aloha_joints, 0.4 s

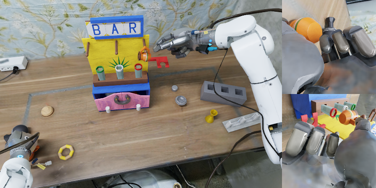R joints -25 -37 -7 -108 0 -57 57, 611 -139 331, -14 87 -47, -79 19 58, 52, tips -59 -129 237, -58 -194 238, -22 -139 139, -2 -145 133, 13 -153 127. L joints 84 64 5 -122 88 16 -39, 431 457 50, 2 71 -70, 100 6 8, 86, tips -64 123 218, -67 226 218, -21 150 135, -3 156 125, 14 163 110. Camera 108 26 793, 57 -12 -82, -20 -98 0
[1.469, 1.119, 0.092, -2.131, 1.528, 0.284, -0.687, 0.90, -0.064, 0.123, 0.218, -0.067, 0.226, 0.218, -0.021, 0.150, 0.135, -0.003, 0.156, 0.125, 0.014, 0.163, 0.110, -0.428, -0.641, -0.127, -1.892, 0.007, -0.988, 0.993, 0.55, -0.059, -0.129, 0.237, -0.058, -0.194, 0.238, -0.022, -0.139, 0.139, -0.002, -0.145, 0.133, 0.013, -0.153, 0.127]

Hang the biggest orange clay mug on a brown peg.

[1.469, 1.120, 0.093, -2.131, 1.528, 0.284, -0.688, 0.47, -0.058, 0.137, 0.219, -0.060, 0.210, 0.220, -0.021, 0.150, 0.135, -0.003, 0.156, 0.126, 0.014, 0.163, 0.110, -0.428, -0.643, -0.128, -1.892, 0.008, -0.988, 0.993, 0.58, -0.059, -0.130, 0.237, -0.058, -0.194, 0.238, -0.022, -0.139, 0.139, -0.002, -0.145, 0.134, 0.013, -0.153, 0.127]
